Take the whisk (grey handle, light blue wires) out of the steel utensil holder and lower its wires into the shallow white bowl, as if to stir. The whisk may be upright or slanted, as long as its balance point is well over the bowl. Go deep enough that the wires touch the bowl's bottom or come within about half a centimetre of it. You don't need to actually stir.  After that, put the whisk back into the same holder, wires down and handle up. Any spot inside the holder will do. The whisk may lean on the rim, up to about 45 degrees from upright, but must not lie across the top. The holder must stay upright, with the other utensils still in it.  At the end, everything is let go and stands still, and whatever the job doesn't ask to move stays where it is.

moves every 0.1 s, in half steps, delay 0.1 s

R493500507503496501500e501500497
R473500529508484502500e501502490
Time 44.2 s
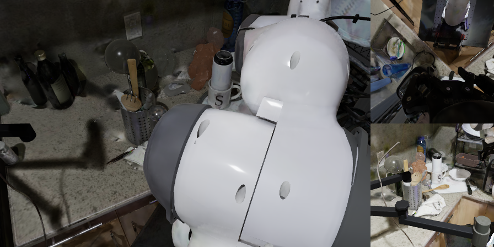C549 R567652370510595469407520531087e514558283

R442500558518468503500e502504477
R403498590529448505500e507506462
R363492612539432508500e513508446
R325482617547418510500e520512430
R293470611552408514500e532516420
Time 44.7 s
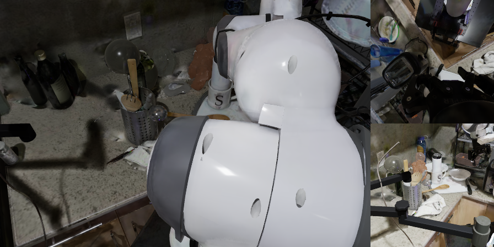C549 R549652387514598488401514504087e517559280

R271460595556402517500e543520415
R257450573557402518500e557522418
R254442546557404518500e567524424
R264438518554408518500e576526433
R286438497550418518500e577526446
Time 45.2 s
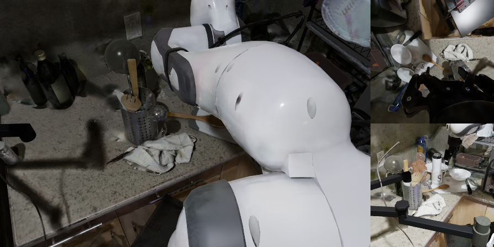C549 R502644404499596527415513450087e525561270

R319442481544430517500e575524457
R361452475536444515500e562522467
R411466479525460513500e547516477
R455478486515476509500e530512483
R485488495509488506500
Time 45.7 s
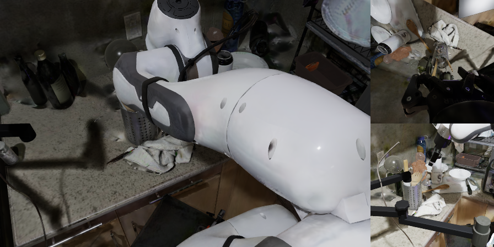C549 R475636400480589542434520427087e535564265

R497492499507492503500
R500494500504494502500
R500496500504496502500
R500494500504496502500
R500494500504496502500
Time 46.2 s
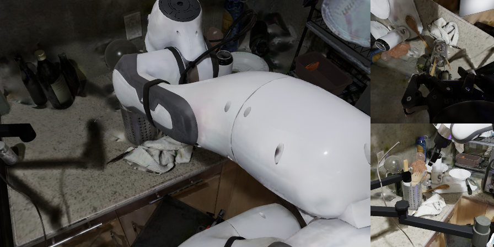C549 R475636400479588542435520426087e536564264

R500494500504496502500
R500494500504496502500
R500494500504496502500
R499496498
hold
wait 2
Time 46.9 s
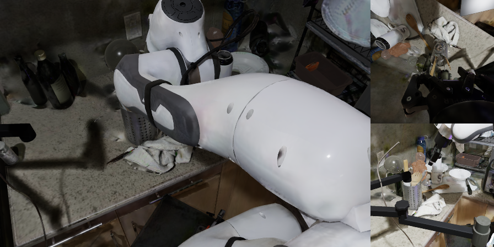C549 R475635400478588543436521426087e536565264

hold
hold
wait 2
R493528512501502502469
R487554520501504502469
R483572525500504500472
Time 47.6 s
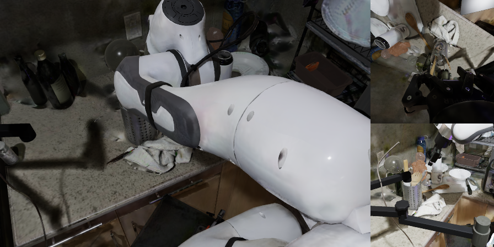C549 R474637401477587545436521426075e536564265

R478584533497504499475
R477582538497504499484
R477574538497504499493
R480564536
R482552531
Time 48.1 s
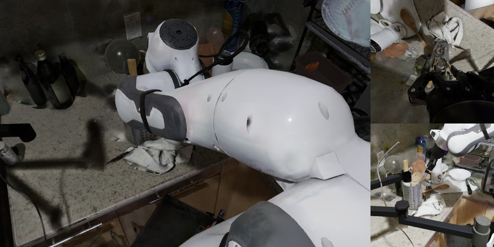C549 R472650405478587545435521427050e532561273

R484542527
R485534524
R485528521
R487524520
R487522520
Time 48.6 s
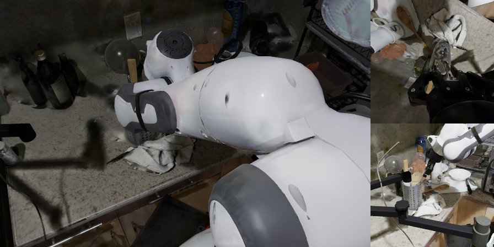C549 R471656408478587545435521427050e529559280

R489518519
R489516519
R489516519
R489512516
R491508515
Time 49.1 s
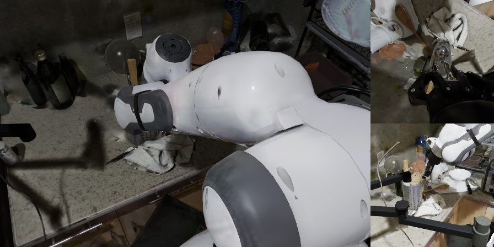C549 R470659409478587545435521427050e528559283

R491504515
R493502514
R493502514
R491502513
R491504513
R491504513
R491504513
R491504513
R491504513
R493502512
R495502510
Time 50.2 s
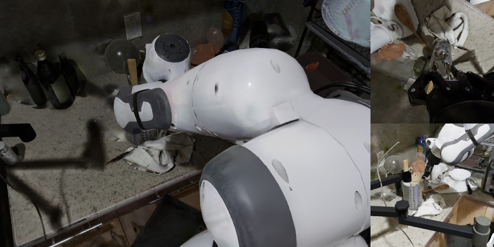C549 R469659410478587545435521427050e527558284

R497502507
hold
hold
hold
hold
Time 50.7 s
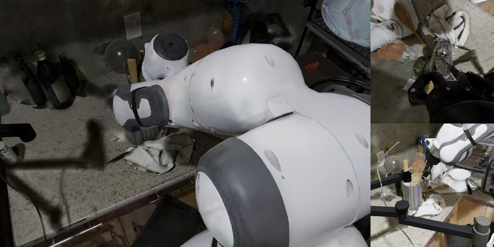C549 R469660411478587544435521427050e526558286

hold
R499498498500500500460
R499498498500500500460
R499498498500500500460
R501498497500500500462
R501500497500500500471
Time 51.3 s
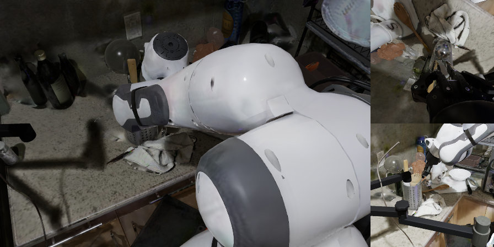C549 R469659411478587544435521427019e526558286

R501500497500500500480
R501500497500500500481
R501500497500500500481
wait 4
R505468490
R509436480
R514400470
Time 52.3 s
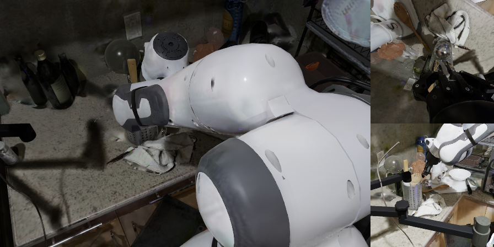C549 R469658411478587545435521427019e528559283

R521372458
R526352452
R532344446
R537344446
R542346447498504494490
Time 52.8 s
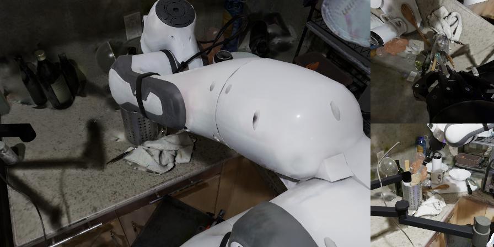C549 R470633405475586544436519426019e534562270

R562374463495508492490
R580398477494510490490
R598440501490512488490
R608472516487512487490
R612494526484510486490
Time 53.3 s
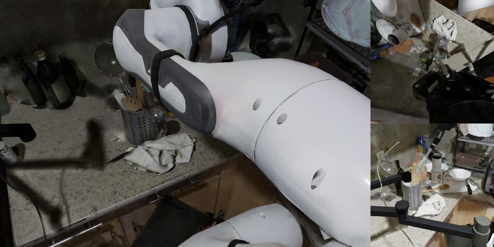C549 R481614401477588542433518428019e538566261

R612504530484508486490
R610508534484508486490
R608508535483508485490
R584506527487506487490
R585506529487506487490
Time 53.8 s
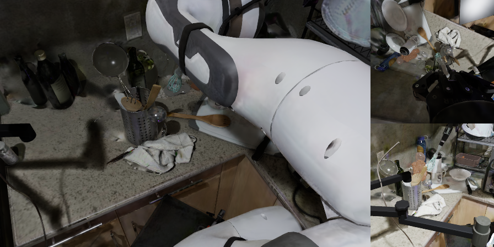C549 R498616406482591536430514430019e537565264

R590508530486506485490
R601510532486506485490
R584506527487504487490
R586510530487504487490
R587512532487504487490
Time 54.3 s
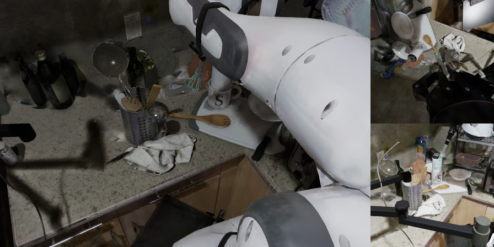C549 R511618411486594532428512432019e535562270

R599516536484506486490
R582512528487504487490
R583514533485504488490
R585518536485504488490
R594520542484504486490
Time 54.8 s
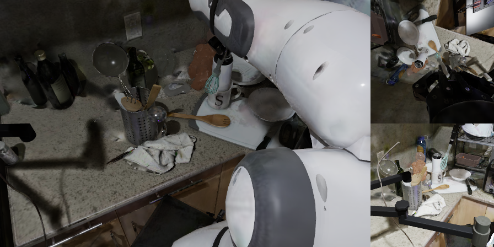C549 R524622417490596527426510434019e533560279

R578516533487504487490
R579520535485504488490
R581522538485504488490
R590526544485504488490
R576520534486502490490
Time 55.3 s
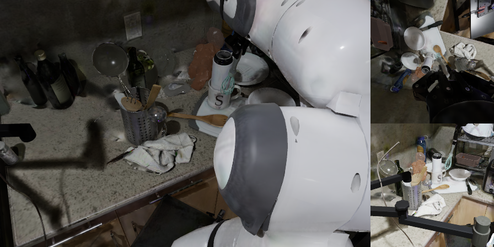C549 R537626424494597522424510436019e531558289

R576522537486504490490
R575524540486504493490
R583526544486504493490
R569520537487502494490
R570524538487502494490
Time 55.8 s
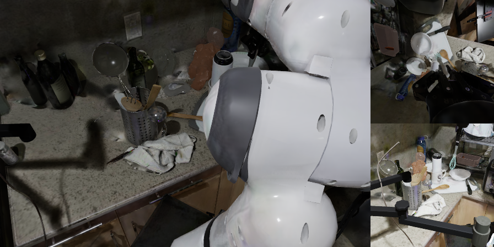C549 R549632431499599517422510438019e529558301

R572526542486504497490
R579532545486504497490
R565524534488502496490
R567530533489502498490
R563532531492500498490
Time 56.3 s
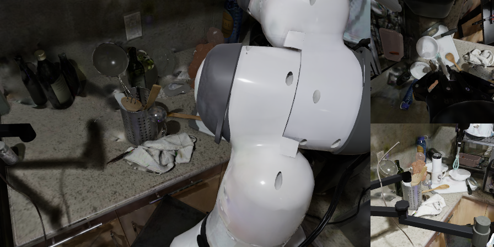C549 R560638438502599513421509440019e527560314

R565534527492500498490
R556526521492500498490
R548524519
R542520518
R539518516
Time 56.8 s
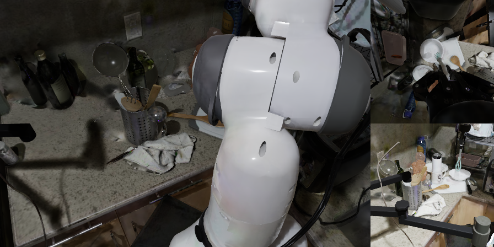C549 R568644442503599510420508440019e526563323

R536516512
R534514512
R531512511
R528510511
R528508511
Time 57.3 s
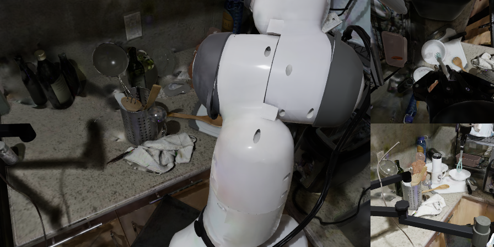C549 R572648443502600509420507440019e526565327

R528508511
R525506510
R523504509
R517500508
R516498506
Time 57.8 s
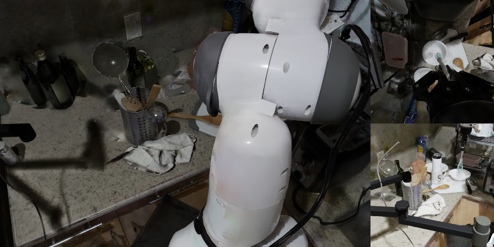C549 R574649444502600508420507440019e526565328

R514498507
R513498506
R515498505
R515498505
R515498505
R515498505
R515498505
R512498504
R508500505
hold
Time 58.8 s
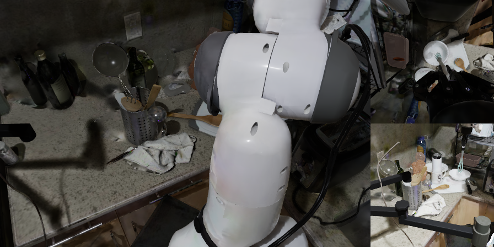C549 R576649444503600509421507440019e527566329

hold
R496500500
R496500500
R494498499
hold
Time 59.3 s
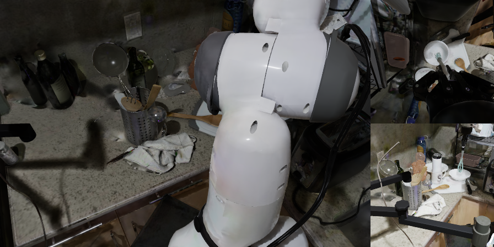C549 R576649445503600509421507439019e527566330

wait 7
R502504499
R503510501
R504514502
R505518504
R507522507
R508522509
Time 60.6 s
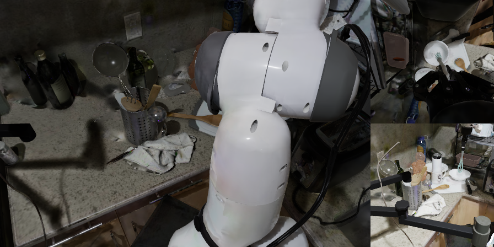C549 R576650445502600508420507440019e527566330

R509522511
R511520514
R511518517
R511520517
R512520519
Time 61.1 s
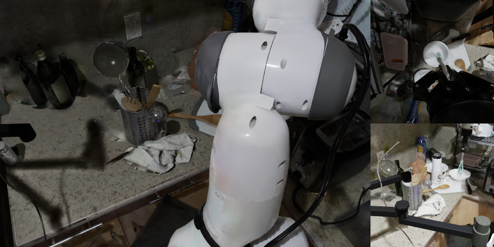C549 R577653445502600507420505440019e527567332

R511520517
R511520517
R510522515
R508520516
R507522515
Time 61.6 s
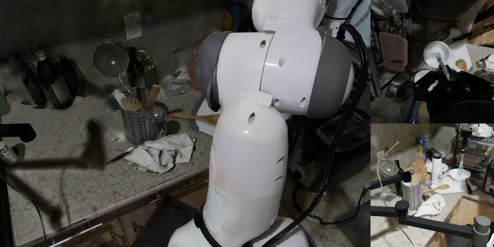C549 R578657446502600507420505440019e527568334

R506522513
R506522510
R505522508
R505524508
R504524507
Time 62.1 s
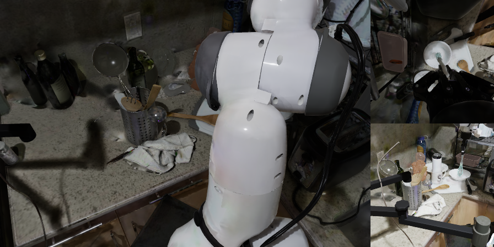C549 R578659447502600507420506440019e527569335

R503526505
R503528505
R502526503
R502526503
R502530503
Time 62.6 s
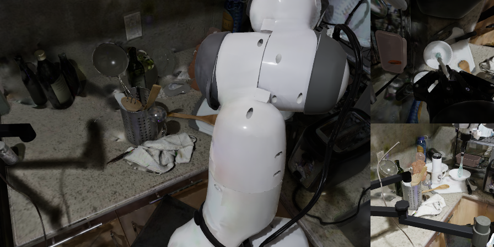C549 R578662447502600507420506440019e527570336

R501534502
R501540502
R500500500500500500490
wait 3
R491456496
R482412495
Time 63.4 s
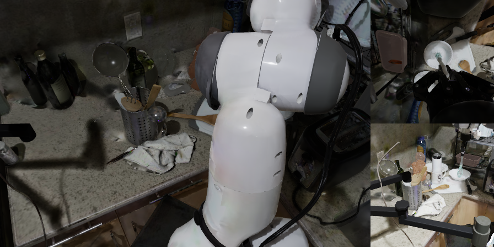C549 R579661448502600508420506440019e527569335

R465376487
R452358476498500501490
R427364464498502504490
R410378456499502506490
R398392452497502507490
